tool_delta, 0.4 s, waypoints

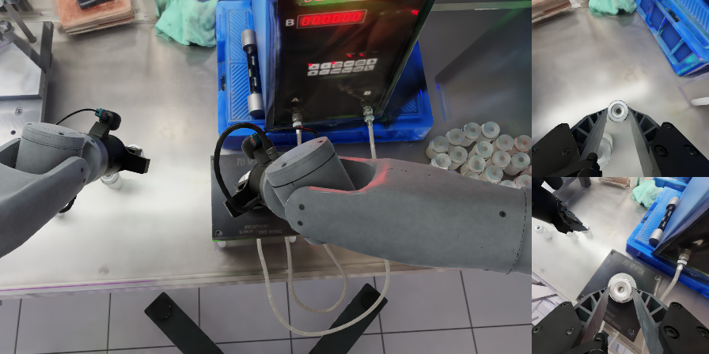R -15 712 265, -27 88 39, 83 0 57, 29. L -250 827 357, 15 88 45, 95 -1 -31, 29. Camera 879, 0 94 35, 100 0 0

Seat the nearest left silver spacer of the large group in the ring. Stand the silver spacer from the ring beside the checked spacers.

R499500502500501501486 L500499502500500500490
